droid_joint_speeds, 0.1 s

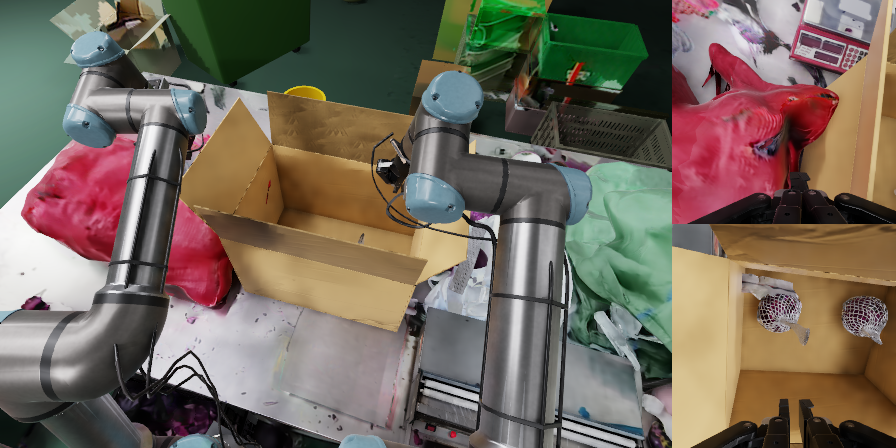R joints 105 -68 45 -84 -83 0, 625 87 505, 25 20 -95, -29 95 12, 12. L joints 116 -74 58 -85 -99 -178, 541 612 452, 23 -6 -97, 37 -92 14, 0. Camera 107 -15 1093, 52 25 -82, 44 -90 0

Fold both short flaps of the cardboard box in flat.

[-0.43, -0.07, 0.08, 0.06, -0.01, -0.01, 0.95, 0.00, 0.00, 0.00, 0.00, 0.00, 0.00, 1.00]
